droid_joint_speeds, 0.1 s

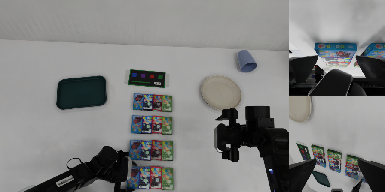R joints 2 69 73 -70 -18 -89, 266 -249 171, 35 32 -88, -93 0 -37, 88. L joints -47 64 25 -14 28 35, 121 54 24, 0 -71 -70, 100 0 0, 87. Camera 18 18 883, 48 1 -88, 4 -100 1

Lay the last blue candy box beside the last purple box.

[0.00, 0.00, 0.00, 0.00, 0.00, 0.00, 0.00, 0.24, -0.28, 0.39, -0.82, 0.00, 0.27, 0.00]
